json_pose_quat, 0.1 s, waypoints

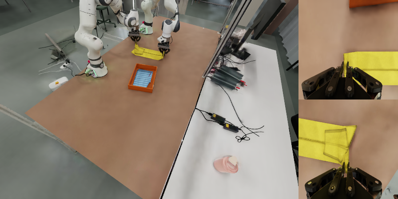R 72 61 65, 0 0 -100, -91 -42 0, 12. L 467 30 59, -1 0 -100, -98 -20 1, 12. Camera 873 -1142 877, -24 53 -81, 88 48 5
{"right": {"position": [0.072, 0.061, 0.065], "rotation": [0.001, -0.843, 0.538, 0.000], "gripper": 0.012}, "left": {"position": [0.467, 0.030, 0.059], "rotation": [0.003, 0.776, -0.631, -0.005], "gripper": 0.012}}

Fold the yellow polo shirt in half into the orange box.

{"right": {"position": [0.071, 0.062, 0.061], "gripper": 0.000}, "left": {"position": [0.467, 0.029, 0.060], "rotation": [0.002, 0.775, -0.632, -0.003], "gripper": 0.000}}
